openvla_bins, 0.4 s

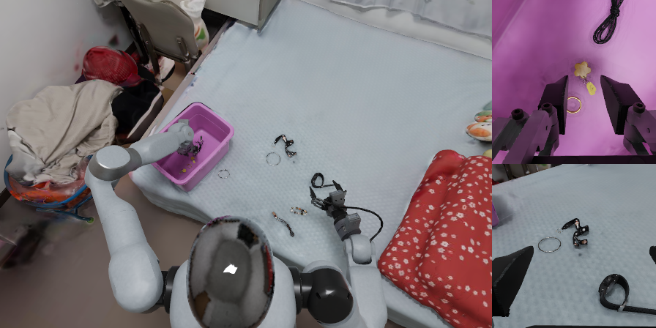R 302 79 1200, -26 -70 66, 96 -23 13, 98. L -262 -42 1431, -2 24 97, 100 2 1, 32. Camera 1337, 2 -42 -91

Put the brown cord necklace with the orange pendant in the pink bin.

128 128 128 128 128 128 255 148 108 60 134 146 168 82
